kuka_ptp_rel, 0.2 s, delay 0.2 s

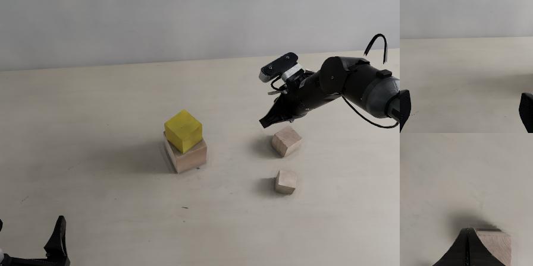R joints 14 105 -75 14 41 -30, 417 -172 146, 36 25 -90, 55 -83 -1, 0. L joints -6 0 1 4 20 -1, 176 296 187, 96 -2 -27, -3 -100 -3, 100. Camera 0 23 710, 55 -3 -84, -6 -100 0

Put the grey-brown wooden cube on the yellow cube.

R: PTP_REL {A1 -2.15, A2 -1.69, A3 4.63, A4 2.62, A5 -2.84, A6 -4.15}
R: GRIP(41.2)
